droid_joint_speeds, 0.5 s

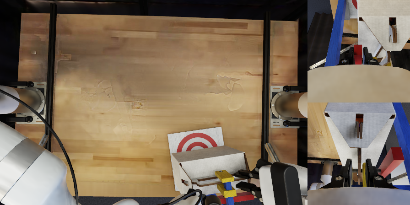R joints 2 -57 34 30 21 45 11, -207 -218 321, -9 61 -79, -99 -15 0, 22. L joints -2 27 -36 99 50 53 -61, -274 -120 313, 8 -61 -79, 99 14 -1, 17. Camera -20 20 860, 3 0 -100, 2 -100 0

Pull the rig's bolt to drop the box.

[0.08, -0.21, -0.16, 0.18, -0.10, 0.41, 0.04, 0.75, 0.00, 0.00, 0.00, 0.00, 0.00, 0.00, 0.00, 0.82]
